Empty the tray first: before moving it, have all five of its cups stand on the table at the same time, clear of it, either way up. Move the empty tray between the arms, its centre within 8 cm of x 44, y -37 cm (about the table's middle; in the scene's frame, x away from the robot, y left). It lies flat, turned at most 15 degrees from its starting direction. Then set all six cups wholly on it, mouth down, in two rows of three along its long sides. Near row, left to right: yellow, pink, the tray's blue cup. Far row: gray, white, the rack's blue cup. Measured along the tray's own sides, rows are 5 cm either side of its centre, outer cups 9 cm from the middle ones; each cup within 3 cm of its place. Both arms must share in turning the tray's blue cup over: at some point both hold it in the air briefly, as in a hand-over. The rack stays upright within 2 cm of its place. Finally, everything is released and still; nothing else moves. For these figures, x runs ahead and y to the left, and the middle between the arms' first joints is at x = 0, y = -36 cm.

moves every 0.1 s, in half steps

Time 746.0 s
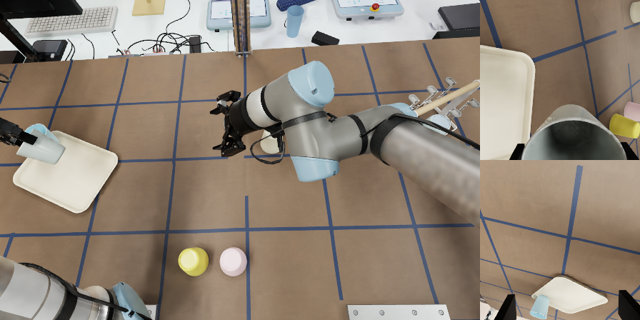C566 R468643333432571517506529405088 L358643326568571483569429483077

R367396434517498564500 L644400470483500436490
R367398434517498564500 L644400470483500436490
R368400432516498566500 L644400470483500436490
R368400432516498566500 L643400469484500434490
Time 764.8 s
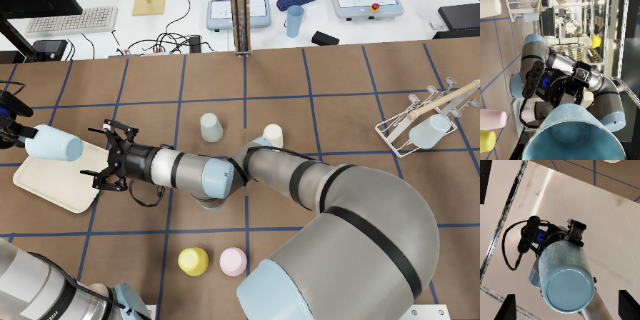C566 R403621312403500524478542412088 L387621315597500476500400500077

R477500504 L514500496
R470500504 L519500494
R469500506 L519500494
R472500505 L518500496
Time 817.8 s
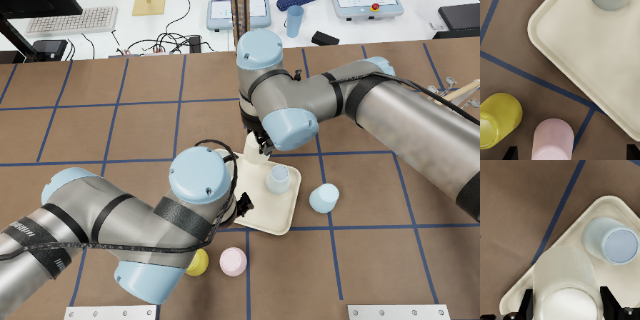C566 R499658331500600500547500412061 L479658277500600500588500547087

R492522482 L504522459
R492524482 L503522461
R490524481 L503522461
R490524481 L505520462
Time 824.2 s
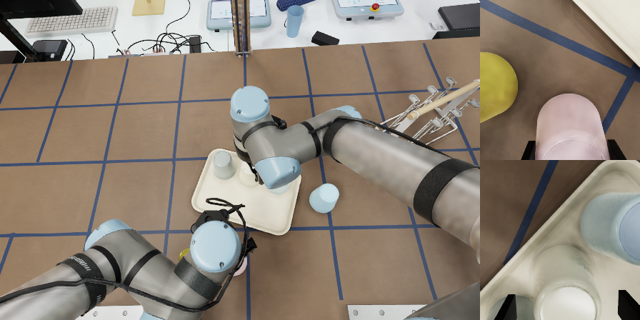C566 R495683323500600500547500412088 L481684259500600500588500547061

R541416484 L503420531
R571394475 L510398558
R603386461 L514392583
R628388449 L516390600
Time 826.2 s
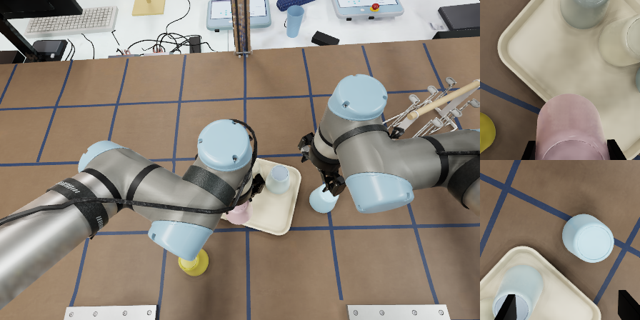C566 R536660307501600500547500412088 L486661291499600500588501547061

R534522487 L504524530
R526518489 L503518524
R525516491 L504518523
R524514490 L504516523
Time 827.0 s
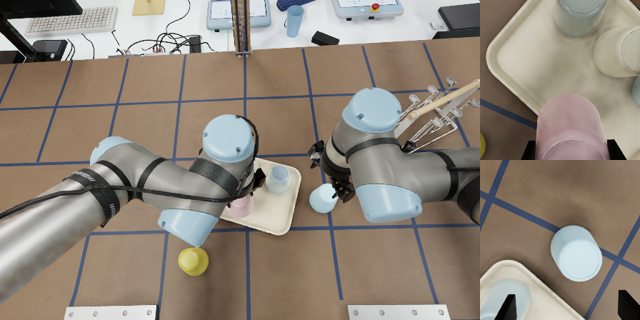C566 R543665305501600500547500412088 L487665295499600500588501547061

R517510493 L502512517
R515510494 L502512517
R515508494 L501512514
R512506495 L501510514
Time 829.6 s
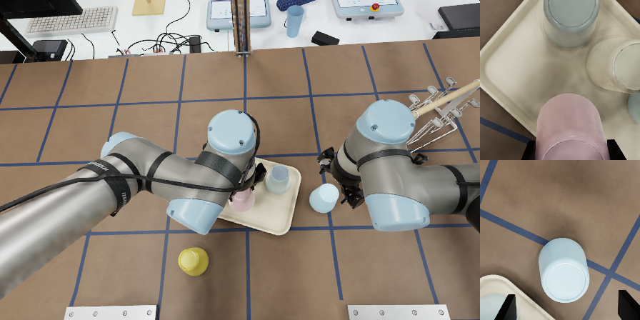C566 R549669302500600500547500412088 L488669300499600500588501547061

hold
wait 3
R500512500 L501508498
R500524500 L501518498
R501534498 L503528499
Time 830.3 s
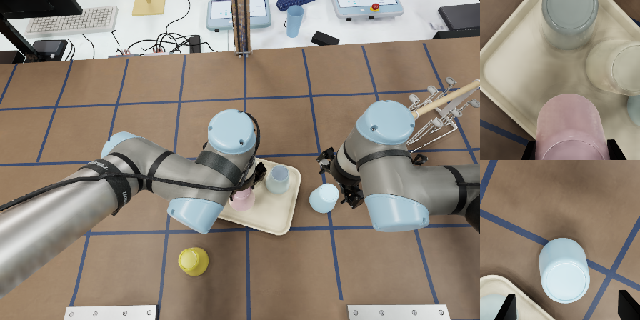C566 R549670302500600500547500412088 L488670301500600500588500547061

R501542498 L502536496
R501546498 L502540496
R501548498 L502542496
R501546498 L502542496
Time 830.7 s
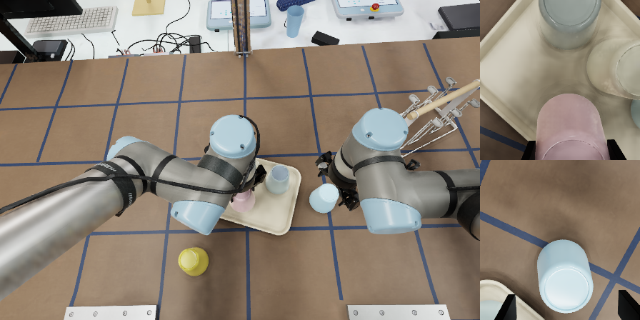C566 R549675302500600500547500412088 L488674301500600500588500547061

R501544498 L502542496
R501540498 L500542496
R501538498 L500542496
R500536500 L500538496
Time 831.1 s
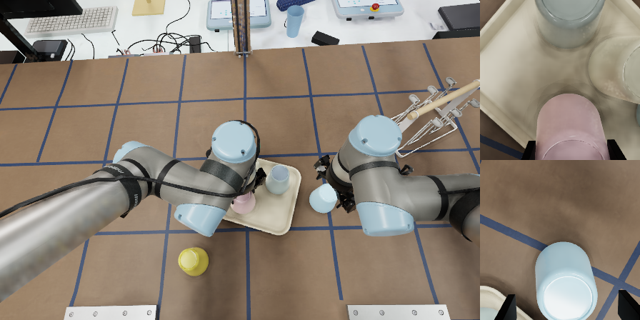C566 R549680302500600500547500412088 L488679301500600500588500547061

R500536500 L500532496
R500534500 L500526496
R500530500 L500522496
R500522500500500500460 L500516496500500500527
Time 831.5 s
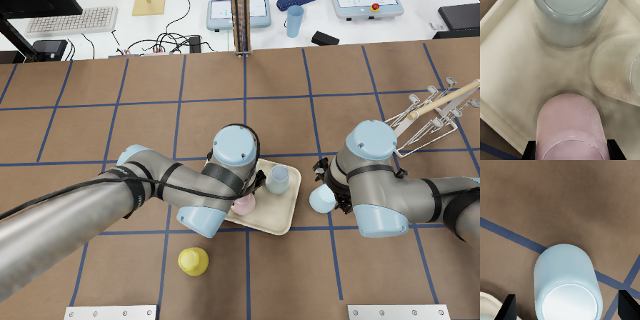C566 R549684302500600500547500412088 L488682301500600500588500547061

R501516498500500500460 L500510496500500500527
R501510498500500500460 L500506496500500500527
R501506498 L500504496498500499527
R500504500500500500460 L500504496498500499521
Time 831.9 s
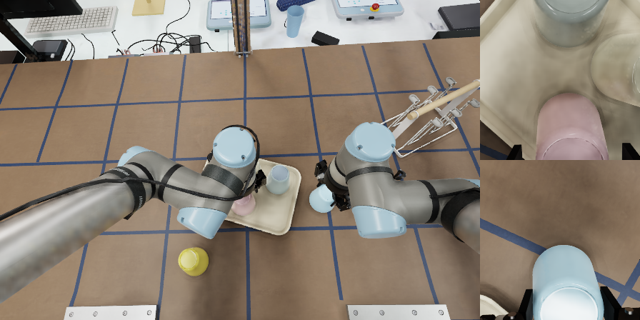C566 R549685302500600500547500412061 L488683301500600500588500547085

R500504500500500500460 L500502496498500499506
R498478499500500500460 L498476495
R496452498500500500460 L497448494
R472422494 L475420470
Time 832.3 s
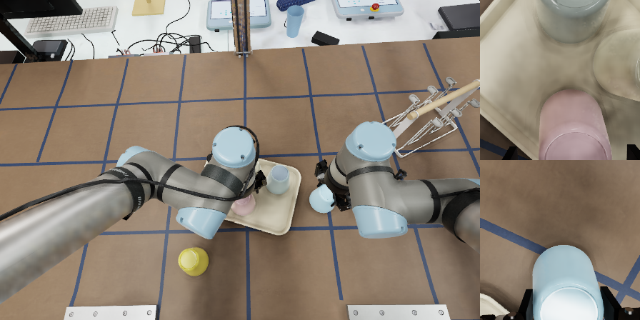C566 R549683302500600500547500412061 L488681300500600499588501547087

R449400493 L455398448
R424394486 L433392422
R407392483 L417392402
R397396480 L408396393
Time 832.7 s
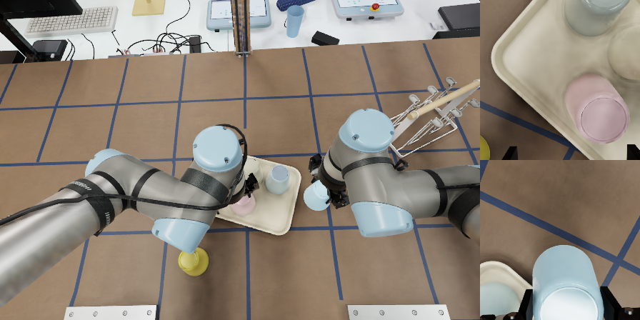C566 R541671301500600500547500412061 L481669292500600499588500547087

R393398478 L405400386
R403412481 L414412398
R416424483 L425426411
R434452487 L443454430
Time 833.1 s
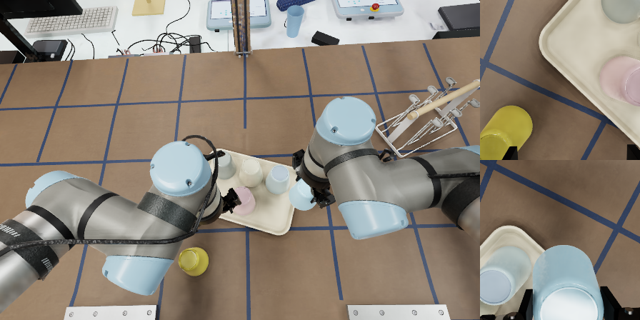C566 R529660298500600500547500412061 L471658279500600499588500547087

R448476490 L455480446
R459496491 L464500457
R465508492 L467512464
R469516494 L471518466
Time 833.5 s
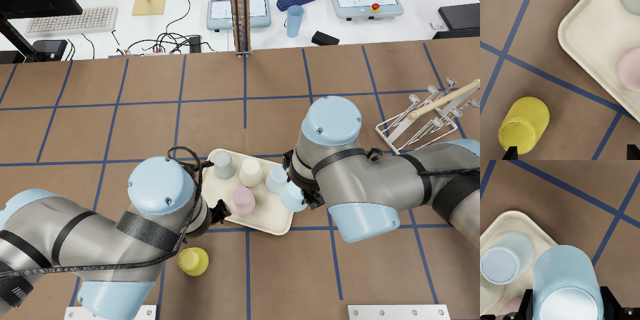C566 R523659297500600500547500412061 L466657273500600499588500547087

R470518497 L473520469
R471520495 L473522469
R471522495 L475522470
R471522495 L474524472
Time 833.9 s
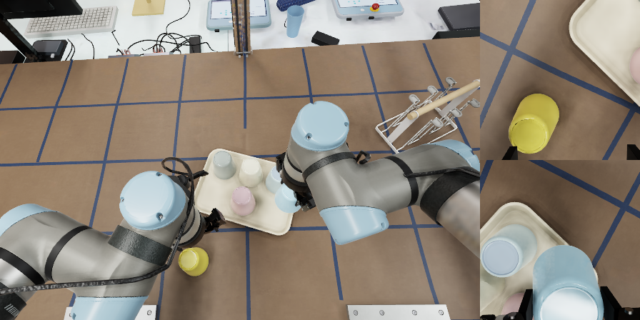C566 R520661297500600500547500412061 L463660270500600499588500547087

R472524494 L474522472
R478518495 L480518478
R480518496 L481516481
R481516497 L483516481
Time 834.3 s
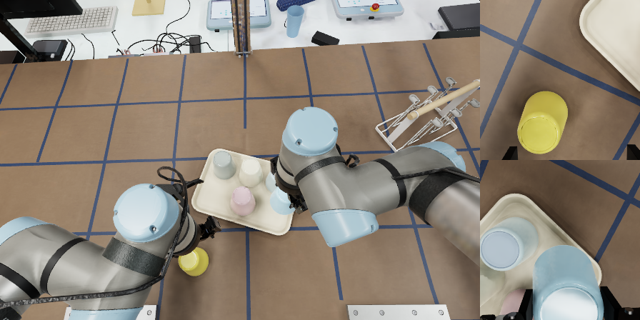C566 R517663296500600500547500412061 L460663266500600499588500547087

R483516498 L485514482
R483514498 L485514482
R484514496 L484512484
R484514496 L485512485
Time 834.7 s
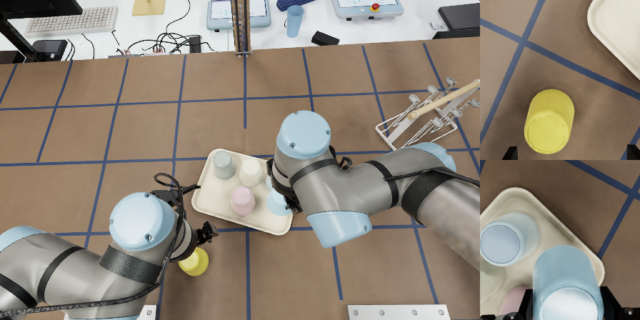C566 R515665296500600500547500412061 L458665264500600499588500547087

R486512497 L486510488
R486512497 L488510489
R488510498 L488508489
R489510499 L490508490
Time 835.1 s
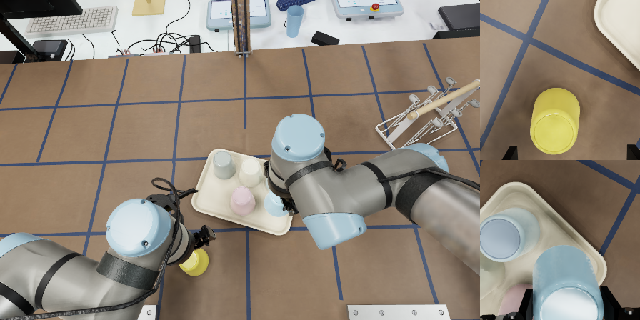C566 R513666295500600500547500412061 L457667262500600499588500547087

R489508499 L491506491
R492508498 L490506492
R492506498 L492504493
R494506499 L492504493
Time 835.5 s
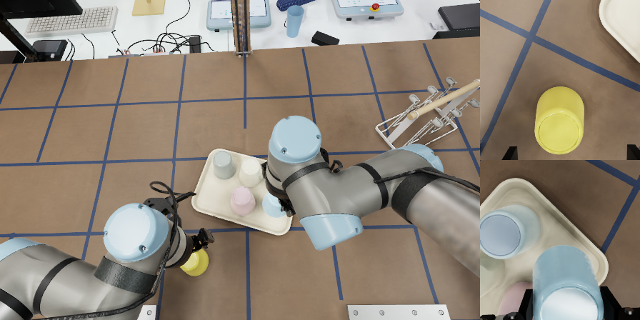C566 R512667295500600500547500412061 L456668261500600499588500547087

R494506499 L494504494
R494506499 L494502494
R494506499 L495502497
R494506499 L495502497
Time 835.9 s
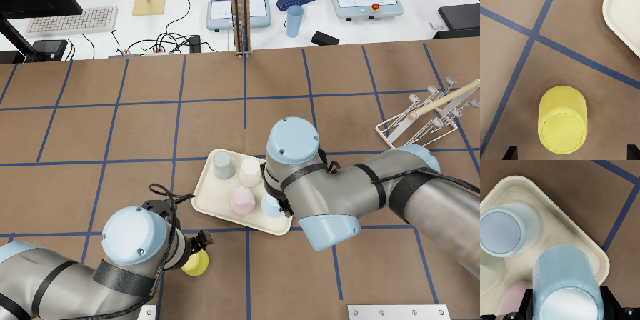C566 R511668295500600500547500412061 L455668260500600499588500547087

R496504500 L495502497
R496504500 L495502497
R496504500 L495502497
R496504500 L495502497
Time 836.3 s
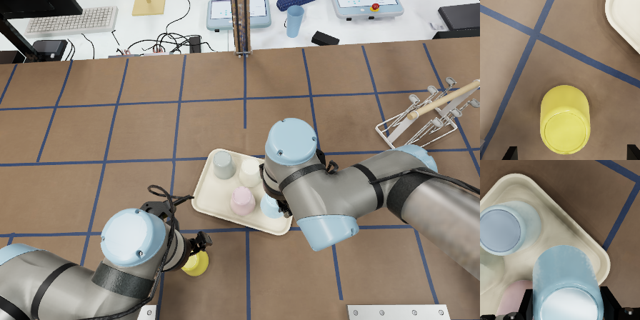C566 R510669295500600500547500412061 L455669260500600499588500547087

R496504500 L495502497
R496504500 L495502497
R496504500 L495502497
R496502500 L496500498
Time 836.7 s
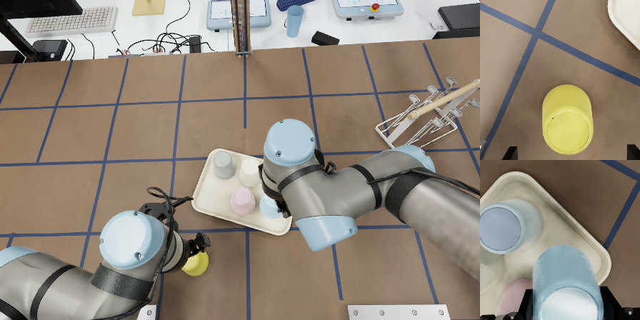C566 R510669295500600500547500412061 L454669259500600499588500547087

hold
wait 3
R500510500 L499510502
R500520500 L499520502
R500528500 L499532502
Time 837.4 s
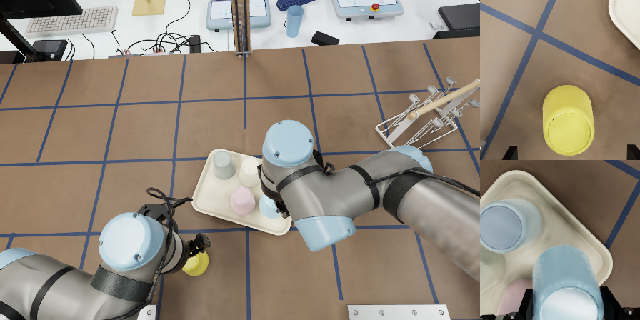C566 R510670295500600501547500412061 L454670259500600500588500547087

R500536496 L499540502
R499540497 L499544502
R499542497 L500546500
R501542498 L500544500
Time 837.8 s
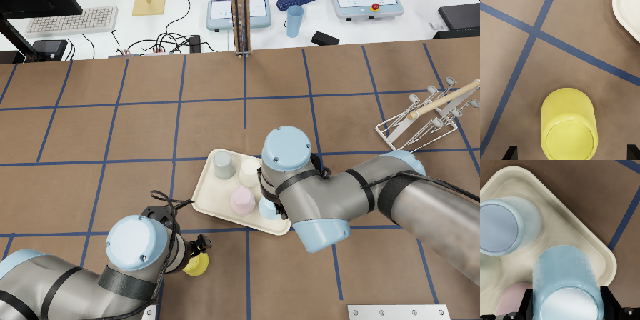C566 R509674295500600501547500412061 L454675259500600500588500547087

R501542498 L500540500
R502542496 L500538500
R502542496 L500536500
R502536496 L500534500
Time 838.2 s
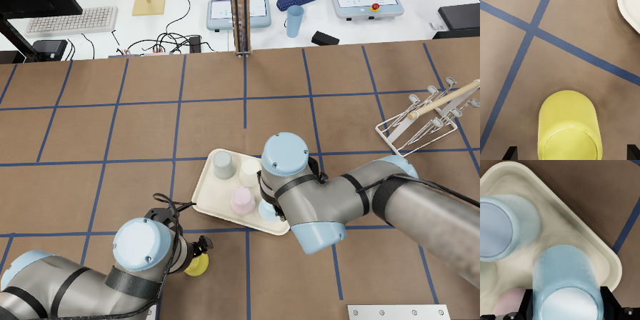C566 R509679295500600501547500412061 L454680259500600500588500547087

R501530498 L500534500
R501526498 L500530500
R501522498 L500528500
R501516498498500499527 L500520500500500500460
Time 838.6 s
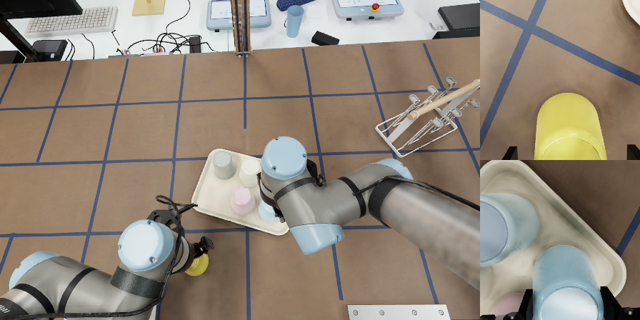C566 R509682295500600501547500412061 L454683259500600500588500547087

R501510498498500499527 L500514500500500500460
R501506498498500499527 L500508500500500500460
R501502498500500500527 L500506500
R501500498500500500521 L500504500500500500460
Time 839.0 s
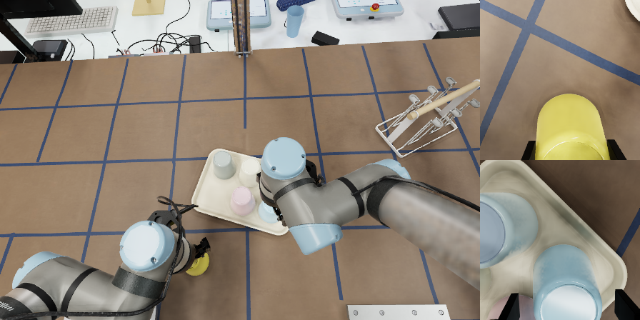C566 R509683294501600500547500412086 L454684259500600500588500547061

R501500498499500502505 L500502500500500500460
R503476499 L499478502499500502460
R504452500 L501454503499500502460
R528424499 L508426532
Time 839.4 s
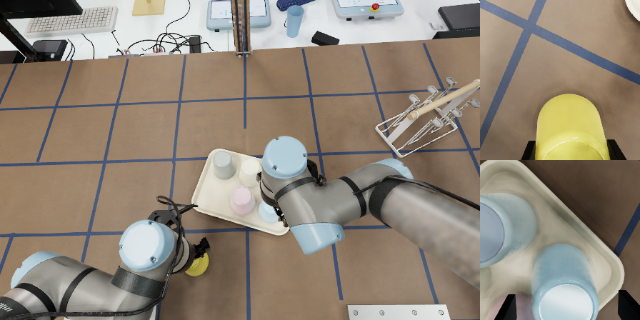C566 R510681294500600500547500412088 L454683259500600499588500547061

R546404503 L516404563
R572398503 L524398593
R589398503 L530396617
R599402502 L532400629
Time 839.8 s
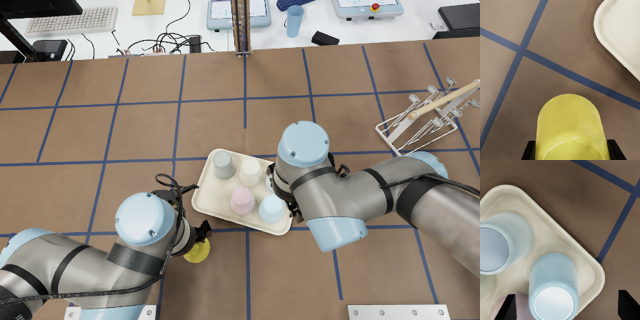C566 R517670295500600500547500412088 L456671269500600500588500547061

R604404502 L534404635
R593418501 L530418621
R580428500 L527430606
R564452501 L520458584
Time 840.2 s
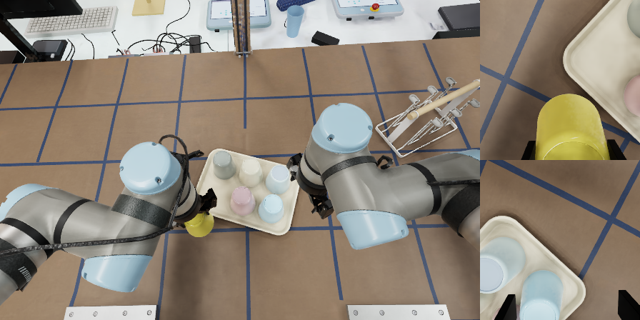C566 R529660295500600500547500412088 L460661284500600500588500547061

R550470500 L515480568
R540486501 L513500555
R536496501 L513510548
R534502500 L512516545
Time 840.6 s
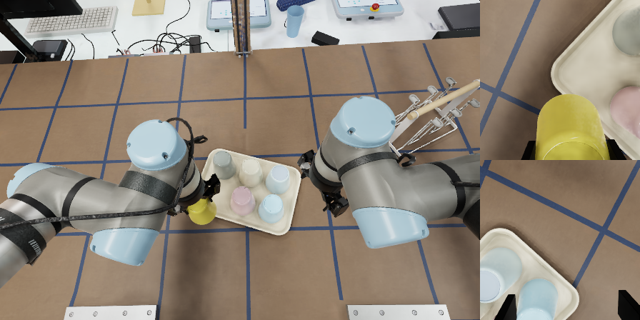C566 R534657295500600500547500412088 L462660291500600499588500547061

R532504499 L512520545
R532504499 L510520544
R530504498 L511522542
R523502499 L507516533
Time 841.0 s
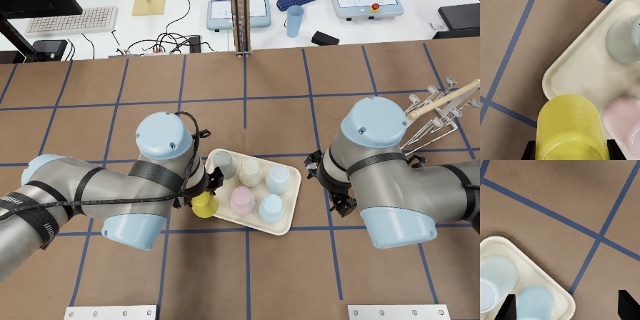C566 R538658295500600500547500412088 L463663296500600499588500547061

R522502501 L508516532
R521502500 L507514529
R520502502 L507514529
R518502501 L506512526
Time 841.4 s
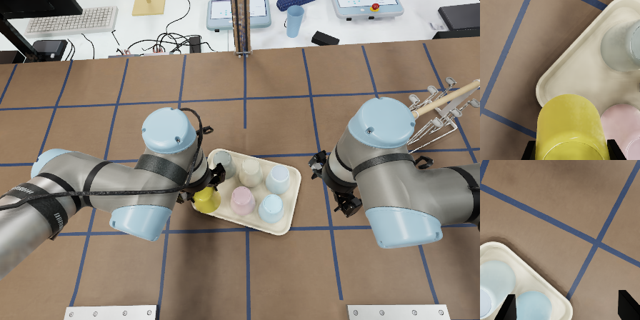C566 R541658295500600500547500412088 L464665299500600499588500547061

R518502501 L506512526
R518502501 L505512523
R516502500 L505510523
R513502500 L505510521
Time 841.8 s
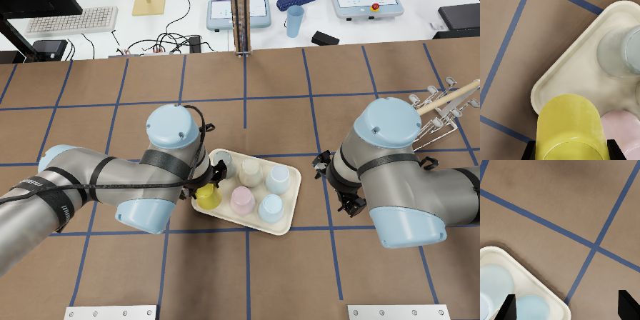C566 R543658295500600500547500412088 L465666302500600499588500547061

R513502500 L505508521
R512502500 L504508518
R512502500 L505506516
R509502500 L503506515
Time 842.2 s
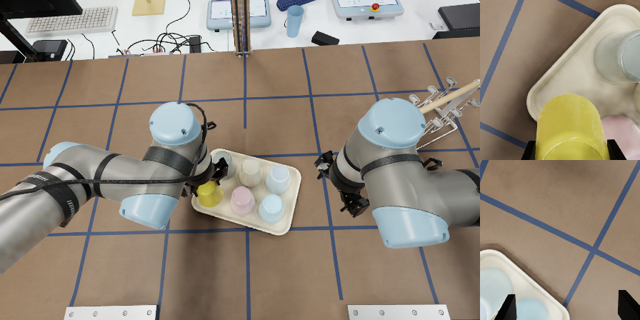C566 R544659295500600500547500412088 L465667304500600499588500547061

R509502500 L504504514
R507500499 L502504513
R506500501 L502504513
R506500501 L503504511
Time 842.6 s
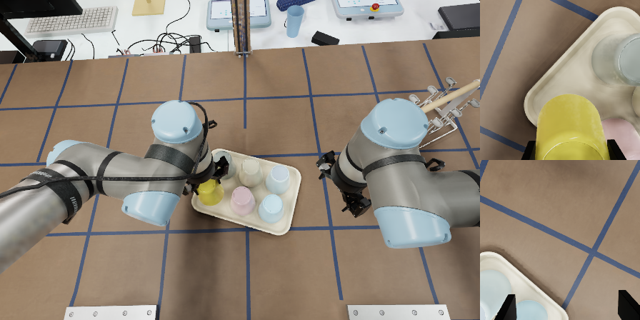C566 R545659295500600500547500412088 L465668305500600499588500547061

R506500501 L503504511
R504500500 L501504510
R504500500 L501502510
R504500500 L501502510
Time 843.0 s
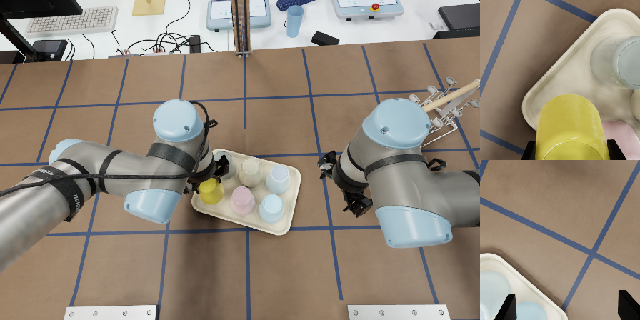C566 R546659295500600500547500412088 L466668306500600499588500547061

R504500500 L501502510
R504500500 L501502510
R504500500 L501504510
R504500500 L504504509
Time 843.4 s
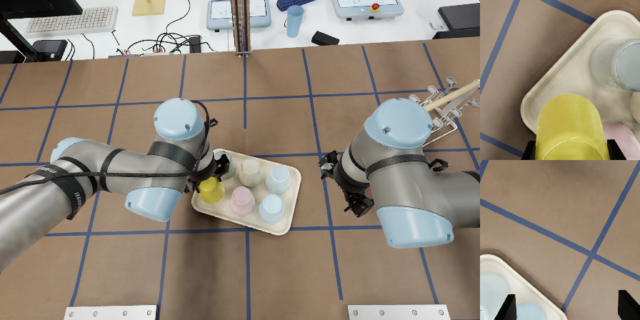C566 R546659295500600500547500412088 L466669307500600499588500547061

R504502500 L502502508
L502502508
L502500505
L503500504
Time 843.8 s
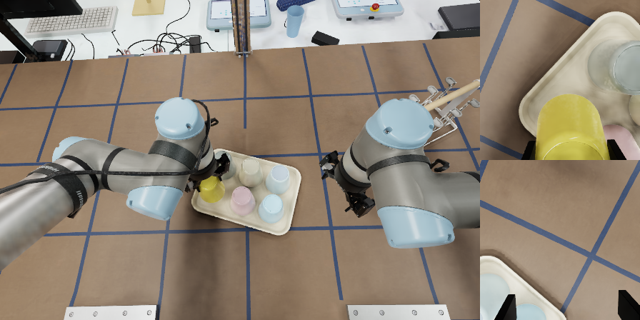C566 R547659295500600500547500412088 L466669307500600500588500547061

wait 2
L501510503
L503522504
L504532502
L502540501
L501546498
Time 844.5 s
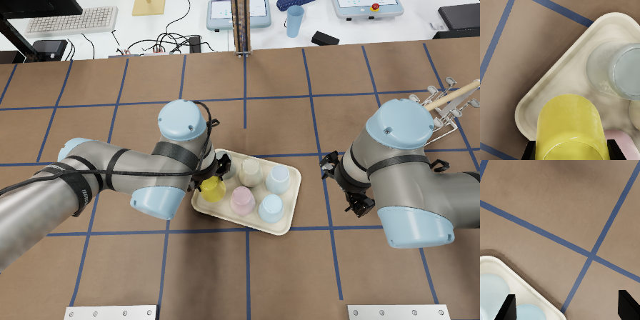C566 R547659295500600500547500412088 L466672308500600500588500547061

L501548498
L500550496
L500550496
L500544496
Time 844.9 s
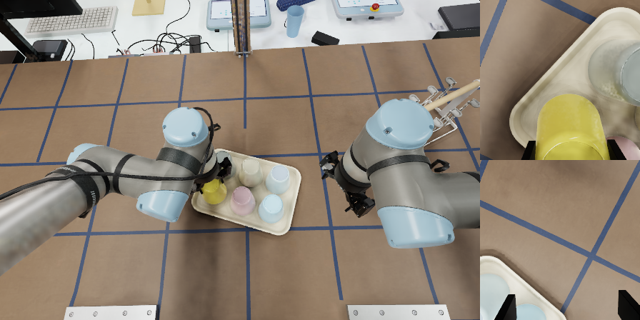C566 R547659295500600500547500412088 L466678308500600500588500547061

L500540496
L499534497
L499528497
L499520497500500500527
